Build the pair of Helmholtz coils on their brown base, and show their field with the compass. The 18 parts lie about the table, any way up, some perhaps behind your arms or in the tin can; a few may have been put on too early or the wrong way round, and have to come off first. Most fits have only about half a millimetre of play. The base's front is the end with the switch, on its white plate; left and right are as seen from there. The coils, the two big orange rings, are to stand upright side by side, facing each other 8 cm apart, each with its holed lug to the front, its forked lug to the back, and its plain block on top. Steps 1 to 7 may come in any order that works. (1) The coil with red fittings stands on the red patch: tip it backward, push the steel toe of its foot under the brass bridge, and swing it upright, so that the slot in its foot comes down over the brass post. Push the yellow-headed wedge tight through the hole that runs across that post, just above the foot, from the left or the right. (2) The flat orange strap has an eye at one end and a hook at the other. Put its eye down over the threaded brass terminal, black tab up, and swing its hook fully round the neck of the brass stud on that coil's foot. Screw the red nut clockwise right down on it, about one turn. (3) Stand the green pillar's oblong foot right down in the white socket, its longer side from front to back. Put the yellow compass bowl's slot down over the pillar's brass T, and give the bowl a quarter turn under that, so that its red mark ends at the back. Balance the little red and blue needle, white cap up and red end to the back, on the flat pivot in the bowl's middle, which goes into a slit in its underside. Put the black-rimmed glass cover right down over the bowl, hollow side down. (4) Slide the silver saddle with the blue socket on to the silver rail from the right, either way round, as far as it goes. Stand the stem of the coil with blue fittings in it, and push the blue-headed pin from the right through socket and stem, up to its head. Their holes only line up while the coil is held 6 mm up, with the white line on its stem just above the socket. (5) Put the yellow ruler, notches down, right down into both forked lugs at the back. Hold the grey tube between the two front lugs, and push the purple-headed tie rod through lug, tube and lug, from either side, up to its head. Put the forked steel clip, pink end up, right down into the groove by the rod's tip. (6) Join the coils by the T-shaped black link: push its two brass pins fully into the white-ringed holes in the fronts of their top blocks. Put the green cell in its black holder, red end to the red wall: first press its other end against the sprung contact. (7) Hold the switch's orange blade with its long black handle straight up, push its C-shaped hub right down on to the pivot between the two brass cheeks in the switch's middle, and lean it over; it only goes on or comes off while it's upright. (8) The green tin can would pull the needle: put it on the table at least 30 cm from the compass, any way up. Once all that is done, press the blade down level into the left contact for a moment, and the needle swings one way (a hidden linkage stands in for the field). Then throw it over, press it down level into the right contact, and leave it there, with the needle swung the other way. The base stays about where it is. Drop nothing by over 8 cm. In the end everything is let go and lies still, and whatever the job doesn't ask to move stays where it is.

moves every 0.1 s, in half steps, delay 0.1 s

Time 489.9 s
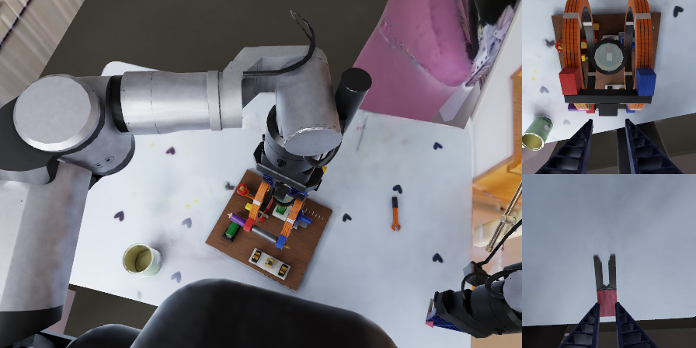C569 R599715244475597493584518449017e613600209 L512660304498600498588501453034e452586297

R450474522491520525490
R466482522495514515490
R468482520494514516490
R450474524489520523490
